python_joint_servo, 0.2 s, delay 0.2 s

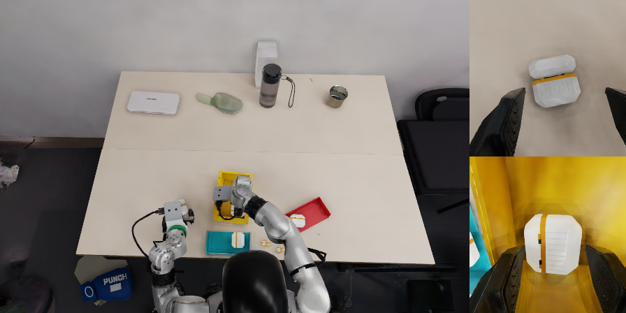R joints -98 -3 85 60 28 52 70, 307 10 27, -14 10 -99, 97 -19 -16, 49. L joints -20 27 20 -33 -76 81 52, 298 209 63, 75 7 -66, 9 -100 -1, 66. Camera 49 33 998, 43 -2 -90, -6 -100 -1
right.servo_j([-1.706, -0.055, 1.480, 1.046, 0.481, 0.911, 1.221])
right.gripper.move(0.049)
left.servo_j([-0.353, 0.471, 0.344, -0.570, -1.322, 1.414, 0.909])
left.gripper.move(0.066)

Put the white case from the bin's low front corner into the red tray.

right.servo_j([-1.697, -0.146, 1.413, 0.766, 0.493, 1.091, 0.993])
right.gripper.move(0.048)
